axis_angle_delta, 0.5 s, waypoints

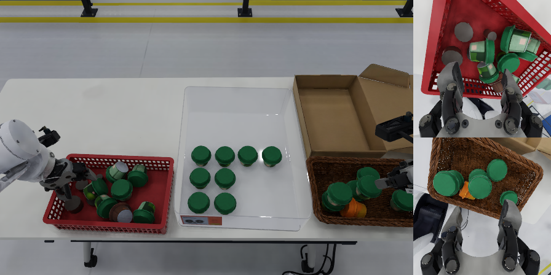R 459 -385 177, 32 11 -94, 36 -93 1, 67. L 484 354 95, 20 -19 -96, 41 -87 26, 67. Camera 153 18 773, 57 2 -82, 1 -100 -2

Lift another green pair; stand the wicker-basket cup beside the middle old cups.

right position: 0.5 0.2 -2.4; rotation: 0.52 0.85 -0.10 0.2; gripper: 6.6
left position: 0.0 0.0 0.0; gripper: 6.8
